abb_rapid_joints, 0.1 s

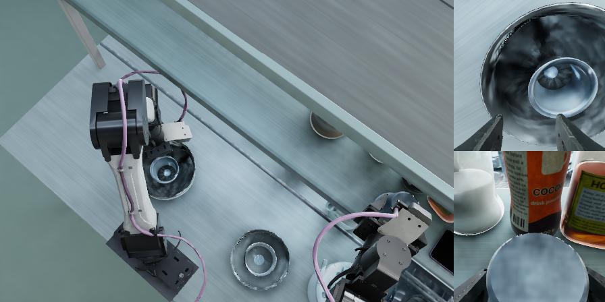R joints 10 64 36 7 8 3, 371 -156 475, 93 2 -37, 2 -100 0, 67. L joints 45 128 54 -17 2 75, 221 408 137, 1 -4 -100, -51 -86 3, 40. Camera 44 13 1305, 24 20 -95, 64 -77 0
T_ROB_R: MoveAbsJ [10.2,64.3,35.7,6.9,8.3,3.3], vmax, fine, tool0;
T_ROB_R: g_MoveTo 67.4;
T_ROB_L: MoveAbsJ [44.7,128.2,54.1,-16.8,2.1,75.0], vmax, fine, tool0;
T_ROB_L: g_MoveTo 39.8;

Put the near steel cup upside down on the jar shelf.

T_ROB_R: MoveAbsJ [10.3,65.6,34.4,12.3,9.6,3.1], vmax, fine, tool0;
T_ROB_R: g_MoveTo 52.6;
T_ROB_L: MoveAbsJ [45.5,131.3,55.6,-18.8,1.3,75.8], vmax, fine, tool0;
T_ROB_L: g_MoveTo 40.2;
